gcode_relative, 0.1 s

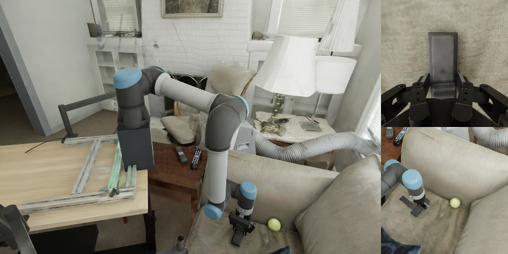R 477 -272 -99, -4 -3 -100, -75 66 1, 42. Camera 98 -855 866, 17 86 -48, 98 -19 0

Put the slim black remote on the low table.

G91 G1 X0.1 Y-0.1 Z3.3 A0.0 B0.0 C0.0 S1.9
